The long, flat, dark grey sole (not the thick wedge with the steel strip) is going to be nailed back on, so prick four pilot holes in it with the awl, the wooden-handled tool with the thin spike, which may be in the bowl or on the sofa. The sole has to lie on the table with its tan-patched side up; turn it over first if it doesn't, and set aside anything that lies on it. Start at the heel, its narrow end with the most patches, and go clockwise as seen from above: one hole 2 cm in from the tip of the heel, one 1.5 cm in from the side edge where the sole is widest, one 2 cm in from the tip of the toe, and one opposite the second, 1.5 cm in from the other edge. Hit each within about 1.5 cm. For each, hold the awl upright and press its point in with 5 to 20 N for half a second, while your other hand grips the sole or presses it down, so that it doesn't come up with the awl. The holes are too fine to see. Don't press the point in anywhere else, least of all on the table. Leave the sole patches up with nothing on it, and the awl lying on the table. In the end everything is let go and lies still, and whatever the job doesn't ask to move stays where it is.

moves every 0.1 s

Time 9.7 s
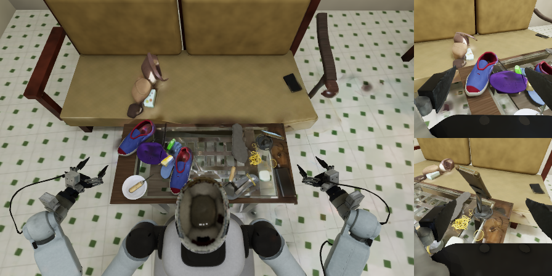C564 R612723336463527589592500539093e606741195 L388723336535527590593500463093e397740194

R494497509500500501495
R489494518500499501495
R475488535501497502500e527480517
R467484547501497503500e537472527
R459489552498497502500
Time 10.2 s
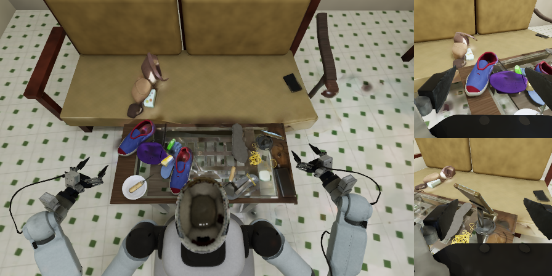C564 R604718352461524589592504539088e617734204 L388723336535527590593500463093e397740194

R458489552497498502500
R456491552497498502500e538469549
R456494551497499501500e535461551
R456502550494500500500
R455503548494500500500
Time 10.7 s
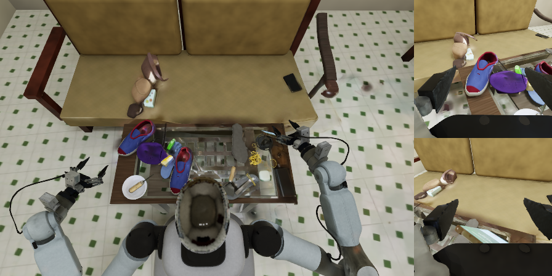C564 R585714380461529587592509538088e635720230 L388723336535527590593500463093e397740194

R456508546493501499500
R458510544492503499500
R456513540490503498500
R457516536490503497500
R459522528488504496500
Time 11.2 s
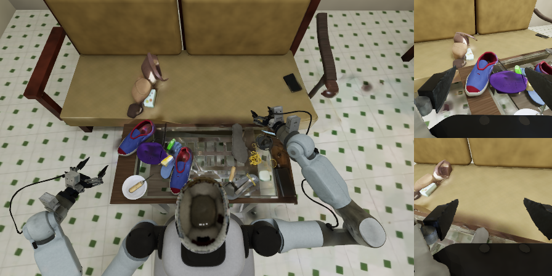C564 R565720401467544584594513530088e640706265 L388723336535527590593500463093e397740194

R461528522487505496500
R463536512485505494500
R466543504483506493500
R472550494482507492500
R477555487481508492500
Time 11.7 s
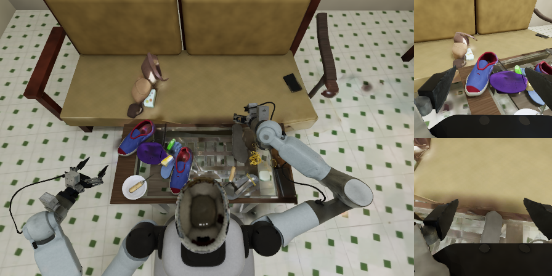C564 R549741403482569570598511514088e632695293 L388723336535527590593500463093e397740194

R487560479481509492500
R494560474481509492500
R503554473482508493500
R507546475484507494500
R508531483490506496500e491494510
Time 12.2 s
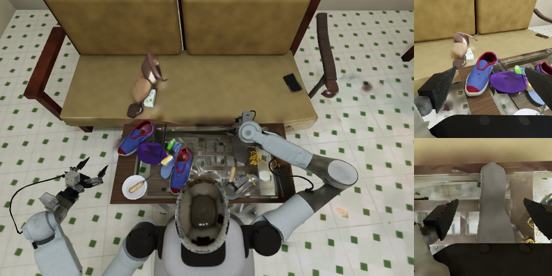C564 R547767391499589546600502498088e624692307 L388723336535527590593500463093e397740194

R505520489494504497500e493493506
R503508496497502498500
R501502500
hold
hold
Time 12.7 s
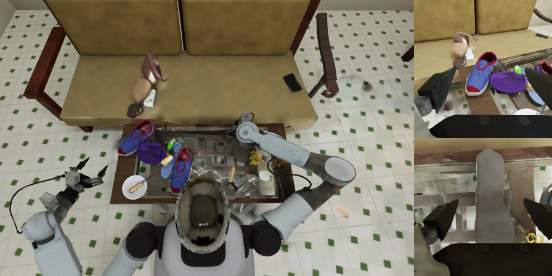C564 R548770389502590543600500495088e622691309 L388723336535527590593500463093e397740194

hold
R501507503500500500494
R501513506500500500494
R501526511500500500495
R501534515
R502532512
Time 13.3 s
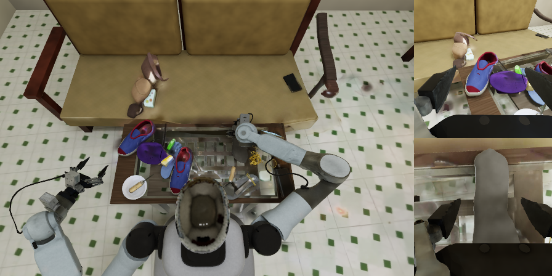C564 R549780394502590543600500496082e621694312 L388723336535527590593500463093e397740194

R501524509
R500514506
R500509503
R500504501500501500460
R500502500500501500460
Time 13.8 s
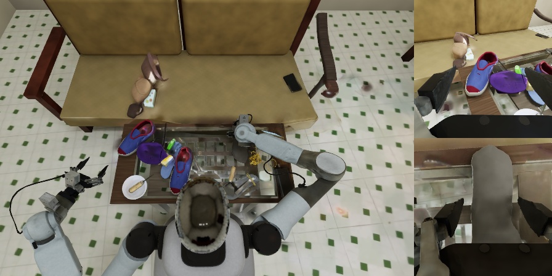C564 R549785396502590543600500495065e619696314 L388723336535527590593500463093e397740194

R500501500499500500461
R499501499499500500479
R501502499500500500489
R503502499500500500494
R503503499
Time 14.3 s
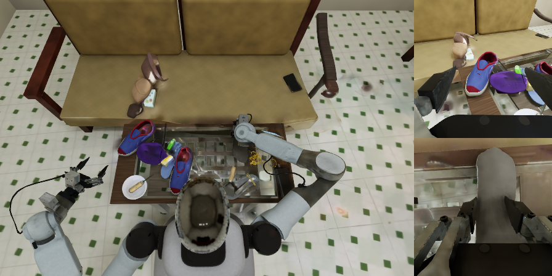C564 R548785396502590543600500495039e619696314 L388723336535527590593500463093e397740194

R503503499
R503503499
R503503499499501500507
R503503499
R503503499
R502502499
R502502499
R502503499
R502503499
R502503499
R502503499
R502503499
R502499499500500499538
R502496499500500499538
R503497498500500501530
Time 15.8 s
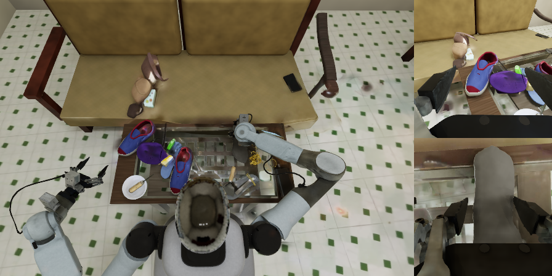C564 R549785396502590542600500495068e619696314 L388723336535527590593500463093e397740194

R504499499500499504512
R503501500500499503500
R501504500
R498505500
R498505499
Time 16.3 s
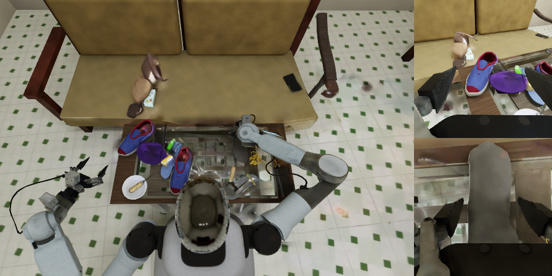C564 R551786396500591542600503495075e621697312 L388723336535527590593500463093e397740194

R497502500501500500462
R497500500500500500462
R497501498499499500470
R496503496499499501484
R496502497499499501484
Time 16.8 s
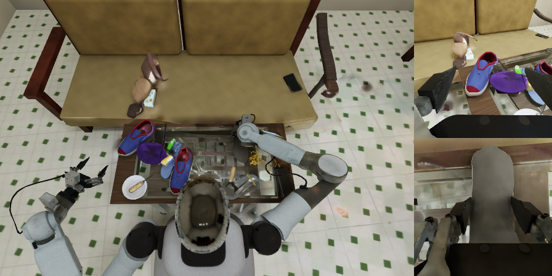C564 R551786397501590543600502494054e621697312 L388723336535527590593500463093e396739194

R496502497499499501484
R496503497
R496502497
R496502497
R496503497
R496503497
R496502497
R496502497
R496503497
R496497497 L509501507498503496500
R496491497 L518502513497506493500
R493477500501499504490 L534505525494511487500e470472514
R490464506504500506490 L546507534491514482500e459463523
R481458511506500513490 L553511538489516480500
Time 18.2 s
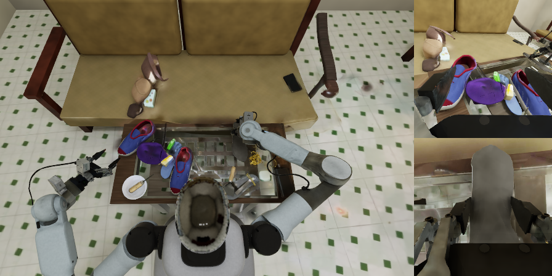C564 R548777397494589545599509495054e623696309 L404724346556526579583476449093e384730203

R474459511507499518490 L553510537489516479500
R470462509509500522490 L553508536488515480500e459468548
R465463507510500524490 L553507536488514481500e462463553
R463468501509500525490 L554509536488513481500
R463469498509500525490 L554509535488512481500
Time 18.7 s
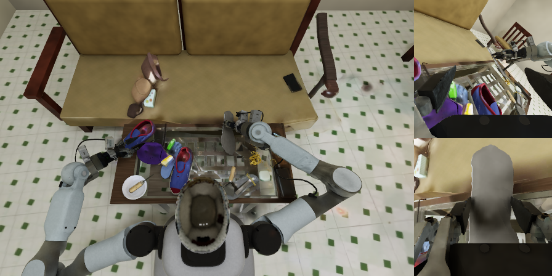C564 R532759402461571559588548499054e630700300 L434726363582515556552439440093e366717231

R464470494509499525490 L554508534488511481500
R464470491509498525490 L554508534487510481500
R467471488508498525490e510520484 L555509534487510482500
R468471486508498525490e507520487 L556508534488510482500
R471471485509499526490 L556508533488509482500
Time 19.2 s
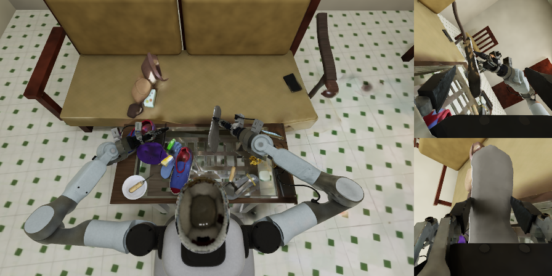C564 R514744399436535568557581512054e634708293 L464727379592495538515414451093e362708269

R472471483509499525490 L555509532487508482500
R473475481508498524490 L550508528488507484500
R473475480509498524490 L544508526490506486500
R475482481508498521490 L529506519493503491500
R476487481507498518490 L518505512496502495500
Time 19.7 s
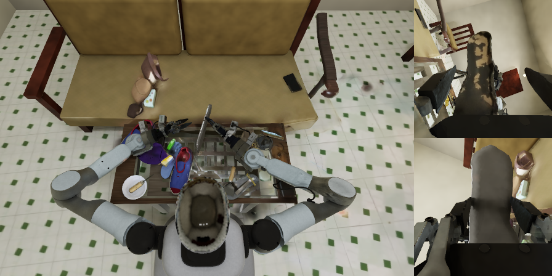C564 R502731392428495570521593529054e633716294 L486730390593479530490406467093e371708298

R483492487504499512490e491501517 L506501507499500497500
R488496490502499507490e492494515 L503501503
R493494495502499503490
R496496497
R498496498
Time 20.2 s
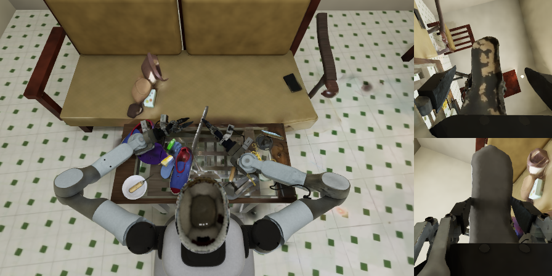C564 R499730390429486569512594532054e631716299 L488730391593478531488406468093e372709300

R498496498
R499496499
R499496499
R499496499
R498496498
R498496498
R499496499
R499496499
R499497499
R499497499
R499497499
R499497499
R499497499
R499498499
R499498499
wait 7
L508498503500500500493
L516496505500500500493
L528493508500501501495
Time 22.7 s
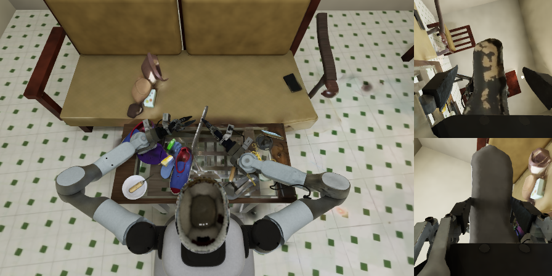C564 R498730389429485568512594532054e631716299 L492729393592478531488406468088e374709303

L535492511
L531491509
L522494507
L512497506e504509505
L508497503e502510502
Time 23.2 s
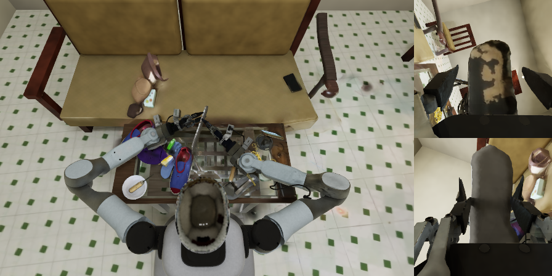C564 R498730389429485568512594532054e631716299 L504726396593478530488406468087e378710310

L502500501500500499460
L500501500500500500460
L501501500499500500460
L501500500500500500475
L500500500500500501481
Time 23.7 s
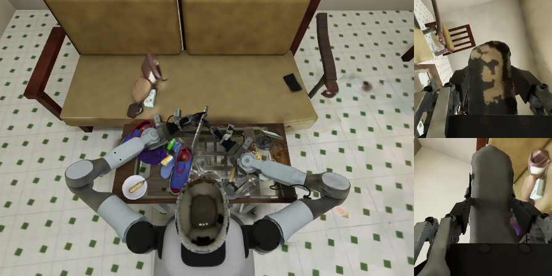C564 R498730389429486569512594532054e631716299 L504726397593478531488406468055e378711310

L501500499500500501481
L500500499500500500481
L500501499
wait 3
R500500500500500500527
R500500500500500500527
R500500500500500500522
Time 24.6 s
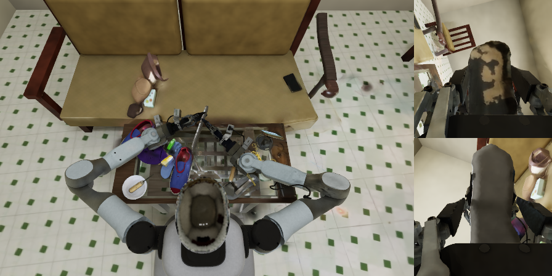C564 R498730389429485568512594532075e631716299 L504726396592478531488406468055e378711310

R500501500500500500508
hold
hold
R501501501
R501501501
hold
R501501501
R501501501
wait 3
R509503494
R517505488501500498500
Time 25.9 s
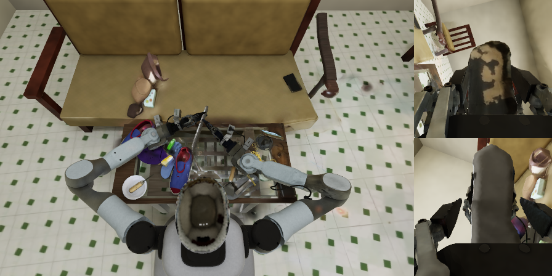C564 R500730388428485568512594533080e632715295 L504726396593478531488406468055e379711310

R533515477501500492500 L510501500502501504490
R545521469502499487500 L519502499504503507490
R551528470503499481460e524482428 L536503498509506513490
R550533473503498476460e517486427 L546507498512507518490e519493524
R549534475503499473460 L546511498514508520490e521491525
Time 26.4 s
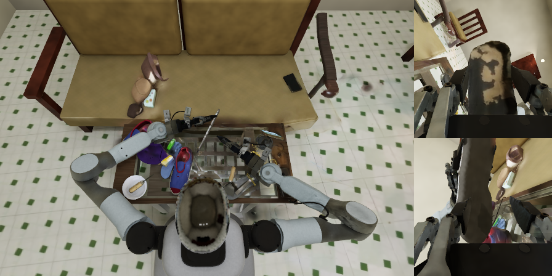C564 R521745372424508565541584537047e640709265 L520730394598495520505411455055e385708317

R549533477504500472460 L540515498515508520490
R547530477504499472460 L533521499515508521490
R548529479503499472470 L530524499514508521490
R544523482502500475486 L525526500513508521490
R539519484502501477500 L522527499514508521490
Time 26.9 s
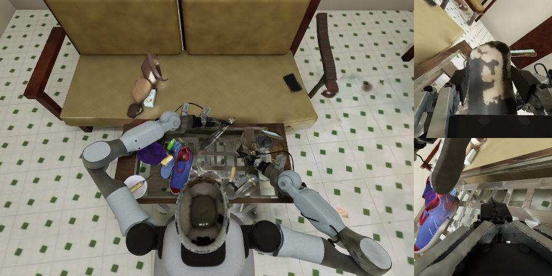C564 R545762360436543564575553539000e639708237 L536743392596528508525433430055e397699328

R526512489502500484500 L519527500514508521490
R515506493501500491500 L518528499514508521490
R507503497501500496500 L517528499515508521490
R502500499 L516529498515508521490e534471513
L516532498515508521490e538471512
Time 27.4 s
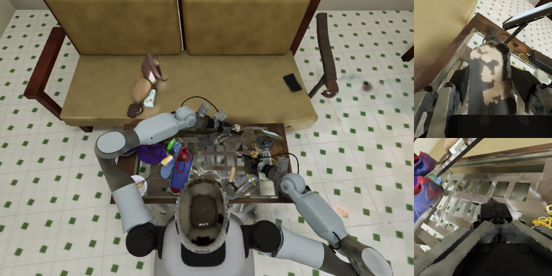C564 R550765357442550564581543540000e637708231 L544759390580559508533467411055e412688334

L515534499516509521490
L514537499514508518490
L512538499513507516490
L508536499510506512490
L507532499507505508490
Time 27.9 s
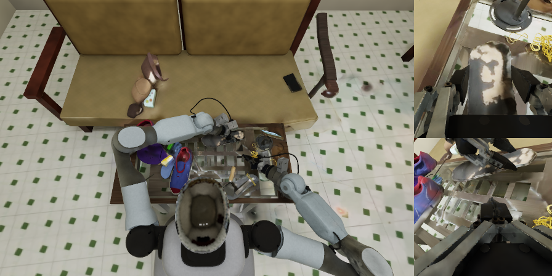C564 R550765357442550564581543540000e637708231 L550777389564576515525498403055e428682338

L503526501503502503490
L501522500
L500514502
L501508501
L501503501
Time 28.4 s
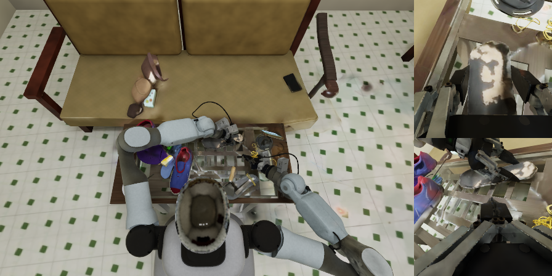C564 R550764357442550564581543540000e637708231 L550784389563577515524500403055e431686340

Le498505501
Le498505501
hold
hold
hold
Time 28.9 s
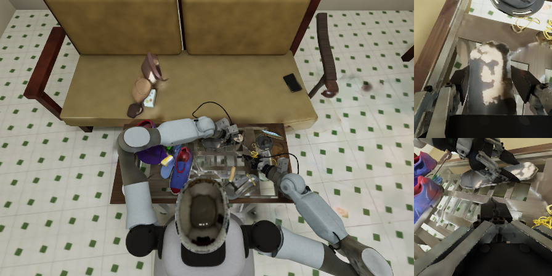C564 R550764357442550564581543540000e637708231 L550785389563576515524500403055e431687340

L500500501500500501521
L500500501500500501521
L501500500500500500517
L501500499500500500506
hold
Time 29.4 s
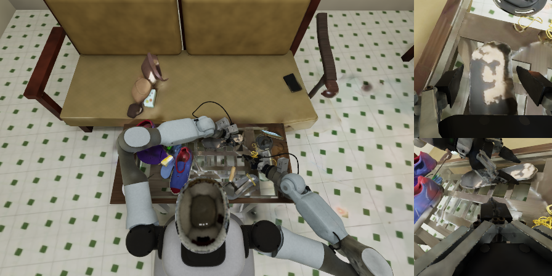C564 R550764357442550564581543540000e637708231 L550785390562577516525500403074e430687340

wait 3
L499493499
L497486498
L489473495
L481465493500501498500
L470464488500502497500
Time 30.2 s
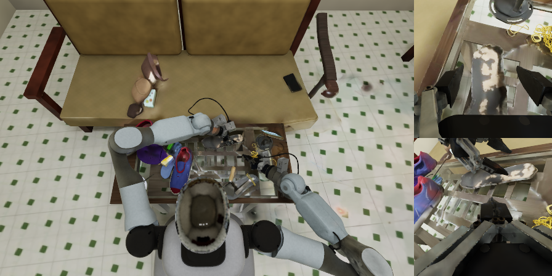C564 R550764357442550564581543540000e637708231 L544774388563576515524499403074e423681336

L462469484500502497500
L454474478501502497500
L450477475501502496500
L448479471500502496474
L448479471501502496474
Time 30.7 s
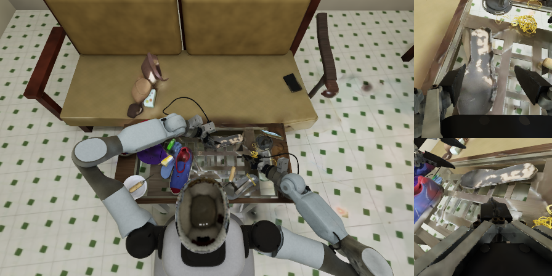C564 R550764357442550564581543540000e637708231 L519760379568572514521499402062e397676319

L449480470502502496480
L449481469501501496494
L450483468501500496500
L450484468502499497500
L450488465502498497500
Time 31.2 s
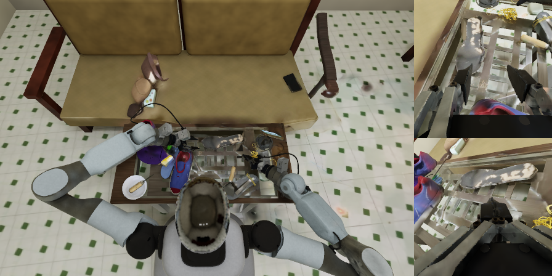C564 R550764357442550564581543540000e637708231 L491751365573567517521501402049e374683291

L451489465502498497500
L451494464501498498500e473544429
L451495464501497499500
L452498463501496499500
L454498463501495499500
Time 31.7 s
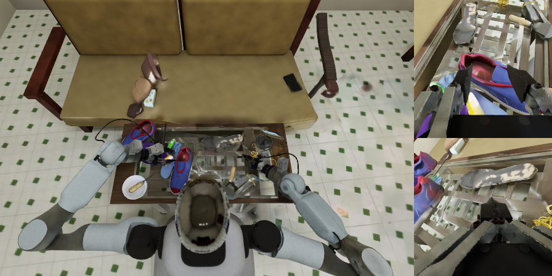C564 R550764357442550564581543540000e637708231 L464750348572566522527502404049e362710256

L455499463501494500500
L455498464502494501500
L454501463502494502500
L453505463500493503500e527524444
L452508464500492504500e527509444
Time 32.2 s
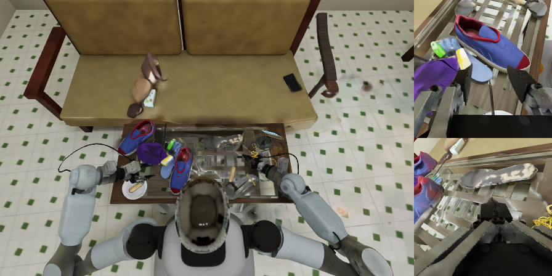C564 R550764357442550564581543540000e637708231 L439751330567568530537505407049e372738228

L450511464500492506500
L450514465499492506500
L450516466498491506500e529469444
L453518472498491505500
L458518476499493505500
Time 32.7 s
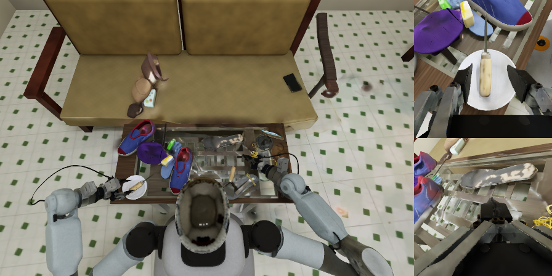C564 R550764357442550564581543540000e637708231 L414759315555574538549509413049e384731202

L471513484499495504500e515479478
L481508490499496502500e509475484
L492504495
L496502498
hold
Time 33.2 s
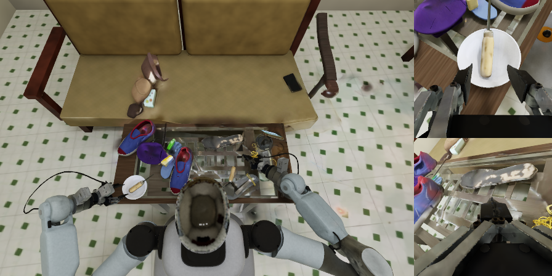C564 R550764357442550564581543540000e637708231 L407762312551576540552509415049e388724197

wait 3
L503504502500501498500
L507508505500503496500
L513515511501504493500e489482507
L518520515501505492500e485477510
L518524511499504494500
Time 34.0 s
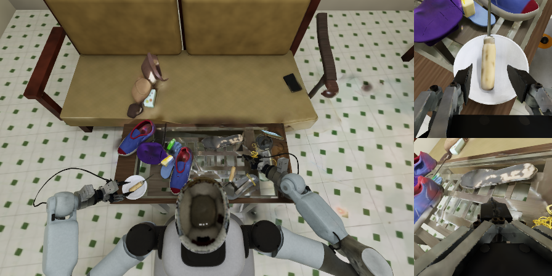C564 R550764357442550564581543540000e637708231 L413768317560571538548506412049e384719199

L517521510500502496500
L514516508e493489506
L512512506e493486506
L509508502
L506504500
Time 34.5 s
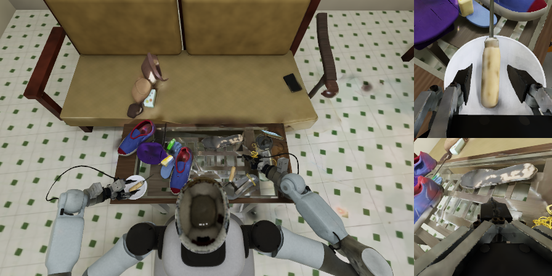C564 R550764357442550564581543540000e637708231 L418775320562569538548505412049e381716202

L504501500499501500460
L503501500499501500460
L502500500500501500461
L501500499500500500476
L501500499500500500476
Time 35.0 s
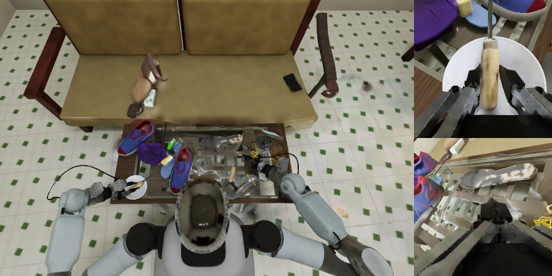C564 R550764357442550564581543540000e637708231 L419775320562569537547505412025e380716203

L501500499500500500476
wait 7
L500494500
L500487500
L502474503501501501490
L503465504502502501490
L511464514507505503490e494493507
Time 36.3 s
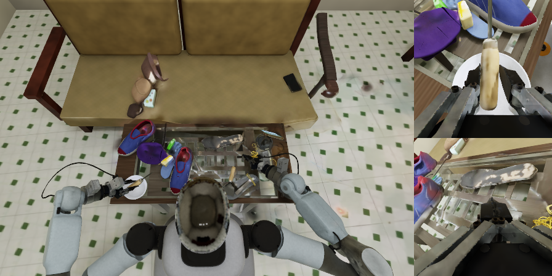C564 R550764357442550564581543540000e637708231 L420764321562569537546507411025e380716204

L518468522511507505490e490493511
L530476529516512507490
L537480537521514509490
L543484539522516509490
L545486539522516509490
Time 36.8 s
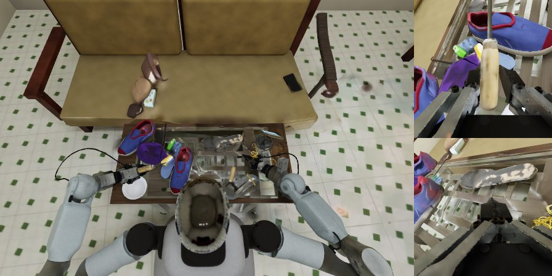C564 R550764357442550564581543540000e637708231 L436753338562563547523542412025e372716216

L545489538522516508490
L546490536523516507490
L546492535523516507490
L546492534522516507490
R497504508502501497500 L546493532522515506490
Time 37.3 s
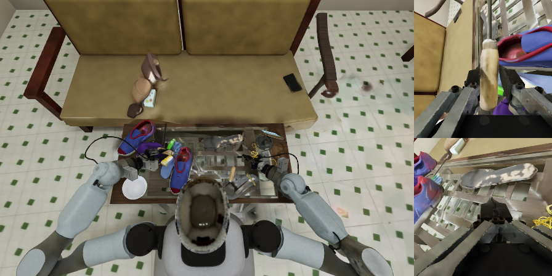C564 R551765358443550565582542540000e637708233 L460748357569549553494577436025e363713239

R495507515503501494500 L544493531523515506490
R486515526506500490500 L543495529522515506490
R482519538509501486500 L542496528522515505490
R479523541509502485500 L541497527522515504490
R479523541510502485500 L540498527522515505490
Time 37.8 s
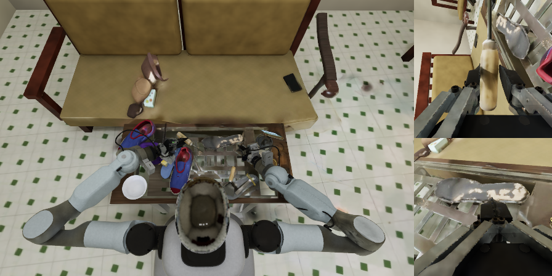C564 R545772376458551575590516540000e641709258 L483744371580532550475595479025e362709267

R481525536509502487500 L540497526522515505490
R482526531508502488500 L539497525522515504490
R490526518504502493500 L538498524522515504490
R494525506500500497500 L537499524522515504490
R501521500498501498500e496496513 L536498523523515504490
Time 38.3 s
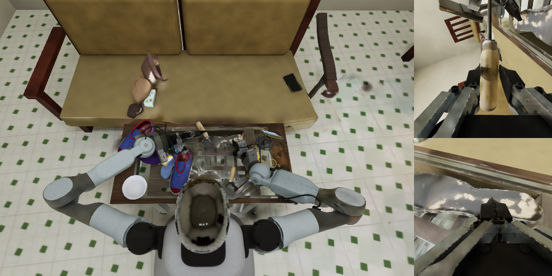C564 R540783386467550580592500538000e638712282 L505742380592518536471591528025e370708295

R502515498497500499500e497494510 L536497523523515505490
R502511497 L535498522522515505490
R502511497498500499500 L535497521522515504490
R502510497497500498500 L534499520522515505490
R502510496497500498500 L534499519523515505490
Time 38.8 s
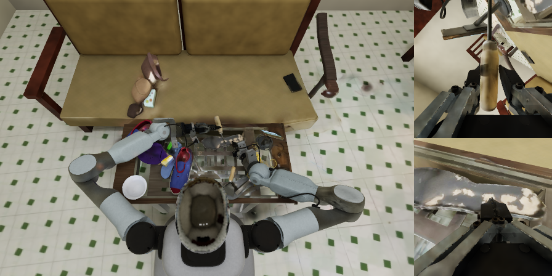C564 R540785386467551579592500538000e637710284 L524741387598515514480569570025e385708317

R502510497 L534499518523515505490
R502510497 L533500517522515505490
R502510496 L533501514522515505490
R502510496 L532504513522515506490
R502510497 L531507509521516507490
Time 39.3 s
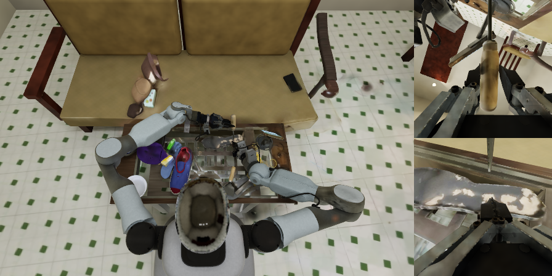C564 R540785386467551579592500538000e637710284 L542742390597522490502534594025e406706334

R502510497 L530507507521516507490
R502510496 L528511504520516507490
R502510496 L526515501519516507490
R502510496 L519517501515513506490
R502510496 L513517502510509504490
